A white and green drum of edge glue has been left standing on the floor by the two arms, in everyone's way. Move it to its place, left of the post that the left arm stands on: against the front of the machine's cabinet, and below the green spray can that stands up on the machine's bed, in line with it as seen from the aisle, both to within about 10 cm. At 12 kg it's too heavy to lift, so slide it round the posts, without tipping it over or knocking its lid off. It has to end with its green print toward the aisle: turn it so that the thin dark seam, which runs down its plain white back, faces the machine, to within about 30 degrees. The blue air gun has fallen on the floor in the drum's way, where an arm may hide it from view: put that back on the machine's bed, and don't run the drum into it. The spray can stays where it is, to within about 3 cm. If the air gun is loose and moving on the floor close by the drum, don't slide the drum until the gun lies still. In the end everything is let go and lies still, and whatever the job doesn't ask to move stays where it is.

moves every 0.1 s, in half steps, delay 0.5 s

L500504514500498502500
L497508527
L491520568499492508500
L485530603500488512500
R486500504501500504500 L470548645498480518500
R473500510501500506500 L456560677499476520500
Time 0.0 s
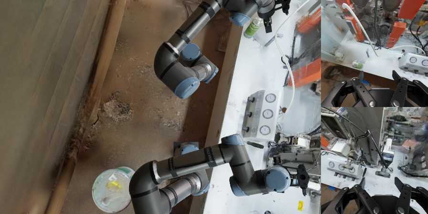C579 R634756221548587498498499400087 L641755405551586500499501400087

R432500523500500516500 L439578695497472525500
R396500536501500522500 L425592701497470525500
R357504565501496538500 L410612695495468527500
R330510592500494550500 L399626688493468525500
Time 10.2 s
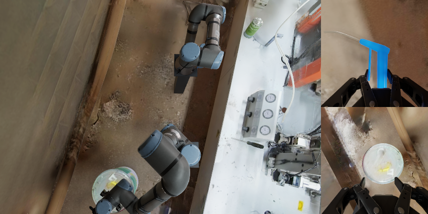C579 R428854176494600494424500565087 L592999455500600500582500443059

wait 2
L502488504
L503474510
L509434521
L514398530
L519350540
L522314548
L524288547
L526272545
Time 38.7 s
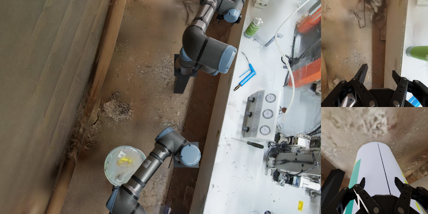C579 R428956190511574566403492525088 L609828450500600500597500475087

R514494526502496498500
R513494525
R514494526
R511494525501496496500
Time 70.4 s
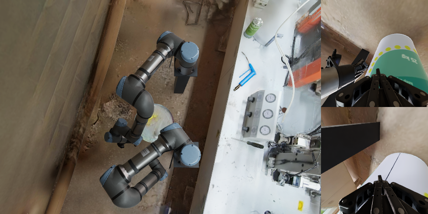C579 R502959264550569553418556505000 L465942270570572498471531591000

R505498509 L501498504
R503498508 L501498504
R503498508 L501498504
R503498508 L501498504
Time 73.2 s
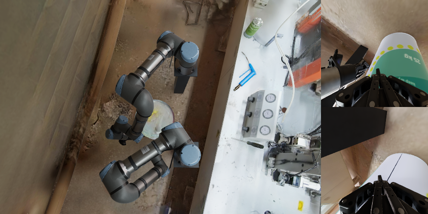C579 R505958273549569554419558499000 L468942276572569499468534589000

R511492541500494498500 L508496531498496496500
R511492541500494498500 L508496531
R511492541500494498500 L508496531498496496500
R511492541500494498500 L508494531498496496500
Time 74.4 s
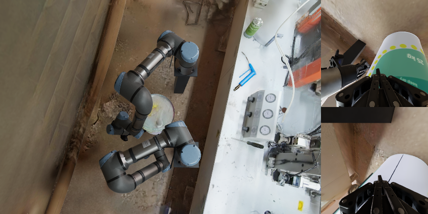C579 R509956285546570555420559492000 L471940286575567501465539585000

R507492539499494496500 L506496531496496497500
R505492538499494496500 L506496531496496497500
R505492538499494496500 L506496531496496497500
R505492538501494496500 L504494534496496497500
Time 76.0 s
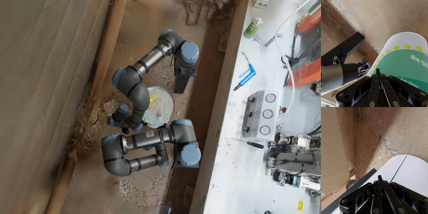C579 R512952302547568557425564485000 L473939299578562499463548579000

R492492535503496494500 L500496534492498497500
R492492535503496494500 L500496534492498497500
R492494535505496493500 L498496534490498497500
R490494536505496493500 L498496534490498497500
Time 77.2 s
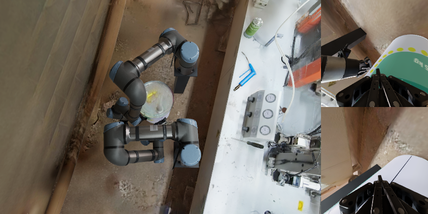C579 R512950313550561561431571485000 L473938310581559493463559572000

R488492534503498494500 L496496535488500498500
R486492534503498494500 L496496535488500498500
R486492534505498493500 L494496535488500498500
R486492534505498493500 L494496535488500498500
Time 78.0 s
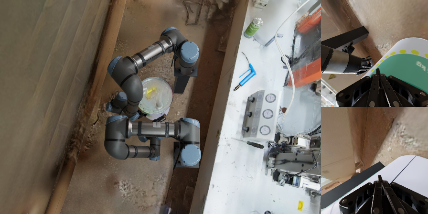C579 R511948321554556563436576487000 L472937318582556488465567566000

R484492534503500494500 L494496535488502498500
R484492534503500496500 L494496535488502498500
R484492534503500496500 L494496535488502498500
R484492534 L496496535490502497500
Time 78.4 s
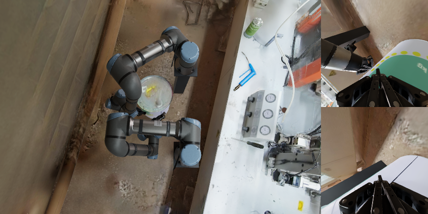C579 R510948324556553564439578488000 L471937321582554484466570562000

R484492534504500498500 L497496537490502497500
R484492534504500498500 L497496537490502497500
R484492534 L497498537489502495500
R484492534504500498500 L497498537489502495500
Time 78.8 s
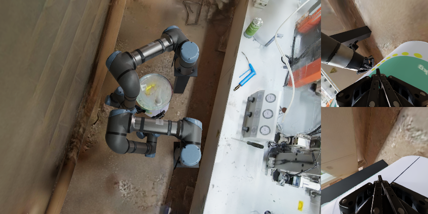C579 R510947328558551564441580489000 L470936325583553481467574559000

R484492534 L497498537489502495500
R482492535 L495498537490502497500
R482492535502502498500 L495498537490502497500
R484492534 L495498537490502497500
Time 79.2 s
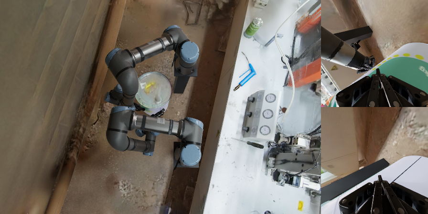C579 R509946332559549564442581490000 L469935329583551477468577555000

R484492534 L495498537490502497500
R484492534 L497498537490504497500
R484492532502502502500 L495498537492504497500
R484492532 L497498537492504497500
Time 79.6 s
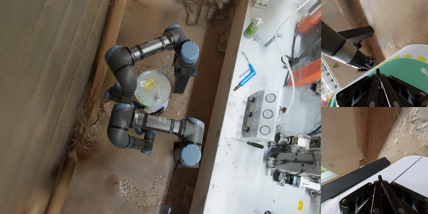C579 R508945335560548564443582491000 L468935333584549474470580552000

R485492526 L498498529494502497500
R486494520 L499498522
R490496513 L502500514
R491496509 L501500510
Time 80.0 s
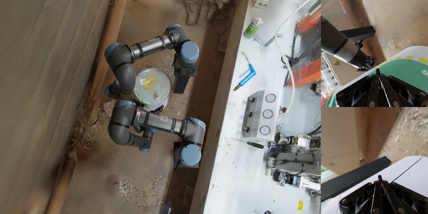C579 R507945339561548563444582492000 L468935336584547471471583548000

R491496507 L503500508
R491496505 L503502506
R491498505 L503502506
R491498505 L503502506
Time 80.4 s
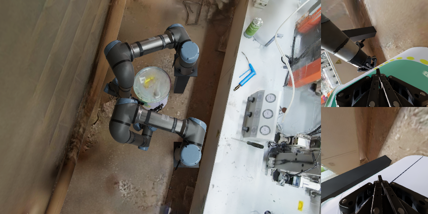C579 R506944341561548563444582492000 L467934339584545468472584546000

R491498505 L503502506
R491498505 L503502506
R491498505 L503502506
R493498505 L502500504
R493498505 L502500504
R493498505 L502500504
R491498505 L502500504
R491498507 L503500508
R491496507 L501500510
R489496511 L502500512
R490496513500500502500 L500500516498500498500
R488496518 L500500518
R488494520501502504500 L499500522496500499500
R487494522 L499500524496502499500
R487494524 L497500527496502497500
R487494528501502504500 L498498529494502497500
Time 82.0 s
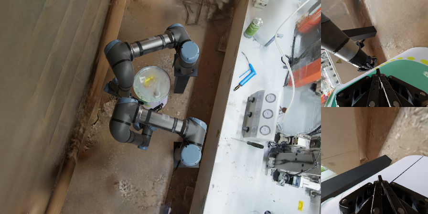C579 R506944342561548563444582492000 L467934340584544468473585546000

R486492530 L498498531494502497500
R486492532501502504500 L498498533494502497500
R486492532501502506500 L498498534494502497500
R486492534501502506500 L499498536494500497500
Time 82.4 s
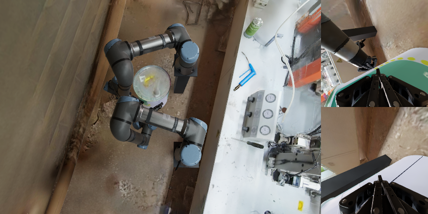C579 R506944344562549562443582493000 L466934342584543467473586544000

R486492534501502506500 L499498536496500497500
R487492536501502506500 L499498536496500497500
R487492536501502506500 L499498536
R487490536501502508500 L499498536496500497500
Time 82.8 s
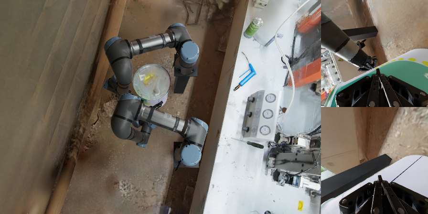C579 R505943347562549561442581493000 L466934345584541465475587542000

R487490536501500508500 L501498536
R489490538501500508500 L501498536
R489490538501500510500 L501498536496500497500
R489490538501500510500 L503498536
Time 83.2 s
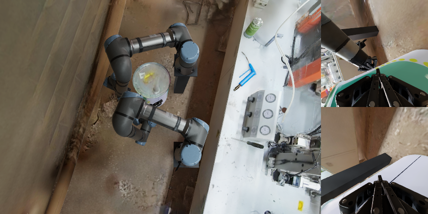C579 R505943350562551560441580493000 L465933349584540463476588540000

R491490537501500510500 L503498536498498496500
R491492537501498510500 L502498534
R491492537504498512500 L504498534502496498500
R493492539504496512500 L504498534502496498500
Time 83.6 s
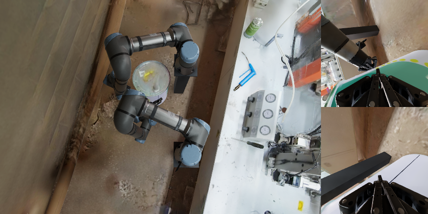C579 R504942354561553559439579493000 L465933353585538462477589538000

R495490539504496514500 L506498533504494498500
R497490541502496514500 L506498533504494498500
R499492538502496514500 L506498531504494498500
R501492538502496516500 L508496531506492497500
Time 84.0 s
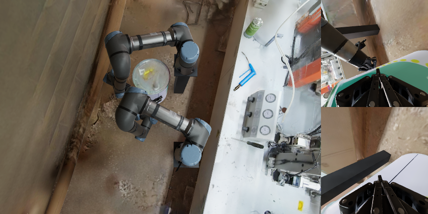C579 R504941357559555559436576493000 L465933356585537462478590537000

R503492538502494516500 L508496531506492499500
R505492538502494516500 L510496531508492499500
R505492540500494516500 L510496531510490499500
R507494539500492518500 L512496531510490499500
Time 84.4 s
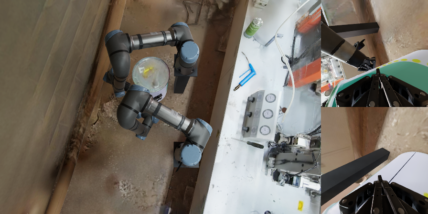C579 R504940362556558560432573493000 L465932360586536464478590538000

R507494539500492518500 L512496531512490498500
R507494539500492518500 L514496530512488500500
R509494539500492518500 L514496530514488500500
R509494541498492518500 L514496530514488500500
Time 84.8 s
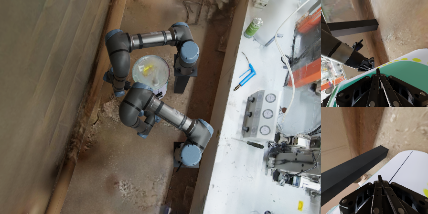C579 R504940366551561561428569492000 L466932363587536468477589539000

R509494541498492518500 L516496530514488502500
R510492543498492518500 L516496530514486502500
R510492543498490518500 L516496530516486502500
R510492543500490516500 L516496528516486502500
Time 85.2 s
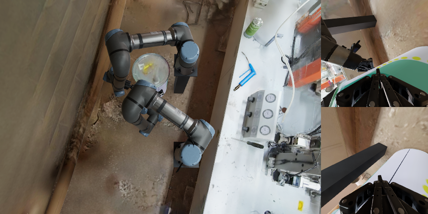C579 R506939370544565562423563489000 L467932367589537473476588542000

R508492543500490516500 L516496528517486504500
R508492543500490514500 L516496528517486504500
R508492543500490514500 L516496528517486504500
R508492545500490512500 L516496528517486504500
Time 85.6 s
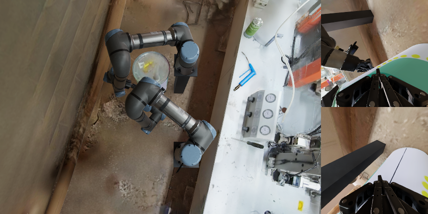C579 R507939375537568563419557486000 L469932370590539479474585546000

R506492546500490512500 L516496530517488506500
R506492546499490510500 L516496530517488506500
R506492546501490510500 L514496530517488506500
R504492546503490508500 L514496530517488506500
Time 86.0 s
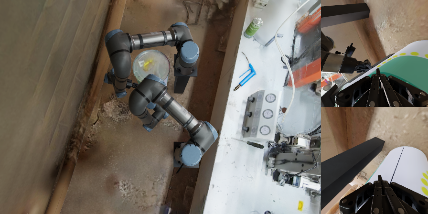C579 R509938380530571563416552482000 L471931373590541487470582550000

R504490546503490506500 L514496530517488506500
R502490546504490503500 L512496531515488506500
R502490546506488503500 L510496531515488506500
R500490546508488501500 L510496531515488508500
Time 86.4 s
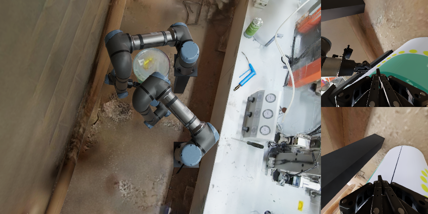C579 R510937385525573564415548478000 L472931376590544494466577553000

R500490546510488499500 L508496531513488508500
R500490546512490496500 L508496531513490508500
R498490545511490494500 L506496531513490506500
R498490545513490490500 L504496532513492506500
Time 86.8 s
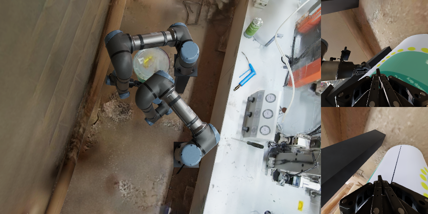C579 R511937390520573565415546475000 L474931379589546501462573557000

R496490545515490490500 L504496530513492506500
R495490543517490488500 L502496530511492507500
R493490543516490486500 L502496530511492507500
R493490543518490484500 L500494530511492507500
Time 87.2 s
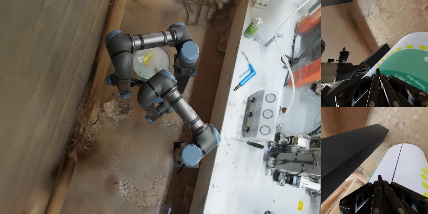C579 R512936395518571568416547473000 L475930383587548508457568559000

R493488543518492484500 L500494530509492507500
R491488541520492481500 L500494530509492507500
R489488542520492479500 L498496531509494507500
R489490540520492479500 L498496531509494507500
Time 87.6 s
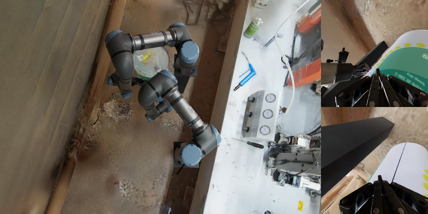C579 R512935400518566573420553472000 L476930386586550513453564561000

R487490540519492477500 L498496531509494507500
R487490540519492477500 L496496531509494505500
R487490540519494475500 L496496531507494505500
R487488540519494475500 L496496531507494505500
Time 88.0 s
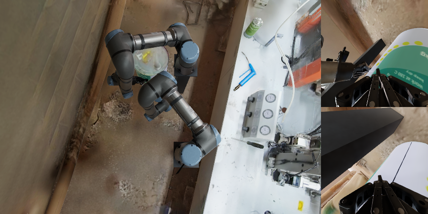C579 R512934404520559578425560474000 L476930389584551518450561562000

R485488538519494475500 L496496531507496505500
R485488538519494475500 L496496531507496505500
R485488538519494475500 L496494531507496505500
R485490538517494476500 L494494533506494503500
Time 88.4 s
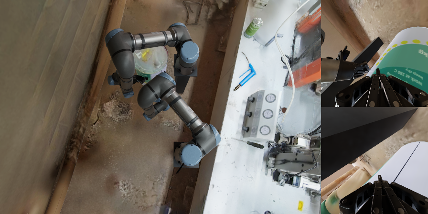C579 R512933409523551583432569476000 L476929393582553521447557562000

R485490538517494476500 L494494533506494503500
R485490538515494478500 L494494533506494503500
R485490538513494478500 L496494533506494503500
R485490538514494480500 L496496533506494503500
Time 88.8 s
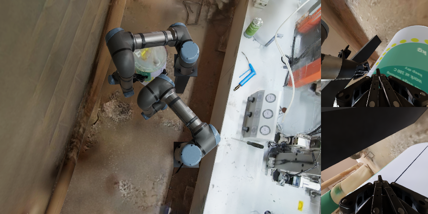C579 R511932414526542587440578481000 L475929396581554524445555563000

R485490538514494480500 L496496533506494503500
R487490538512494482500 L496496533504494503500
R487490538512494482500 L496494531504494503500
R488492530508494487500 L497496525504496501500
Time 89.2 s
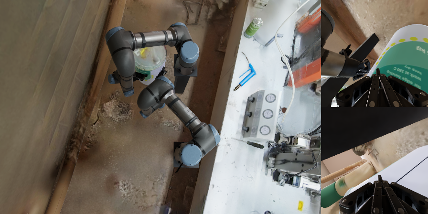C579 R510930418528533590449585485000 L475929399580554528443553563000

R491494521505496491500 L498496518
R492496513503496496500 L500498512
R493498507 L499498508
R493500505 L499498506
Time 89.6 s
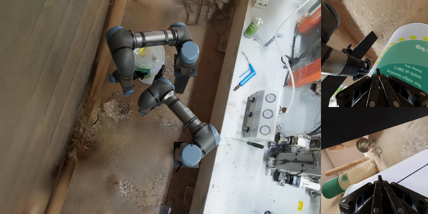C579 R509929423529525592457590489000 L474928403578554531441550563000

R494500503 L499498504
R494500503 L499498504
R494500501 L499498504
R494500501
